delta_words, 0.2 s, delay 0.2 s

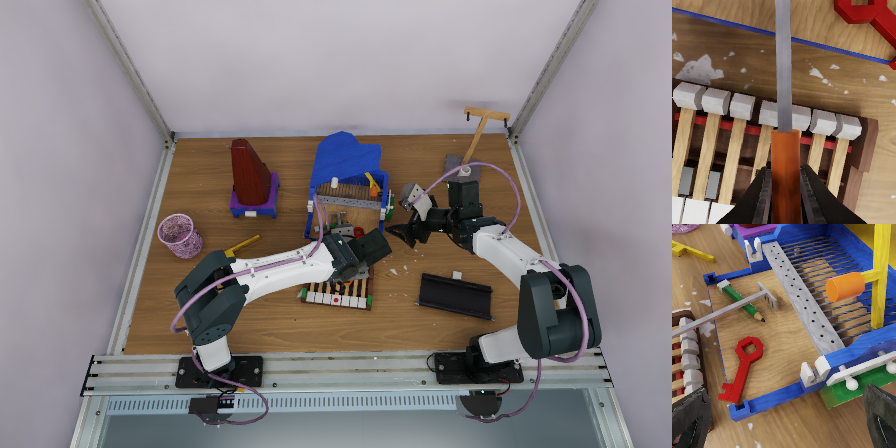R 147 817 487, -77 51 39, 46 2 89, 80. L 17 877 379, 2 91 41, 99 -7 10, 14. Camera 968, -1 87 50, 100 1 0

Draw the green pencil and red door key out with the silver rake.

R right 0 close 1 L left 14 down 10 near 7 ccw 2 tipleft 4 close 14
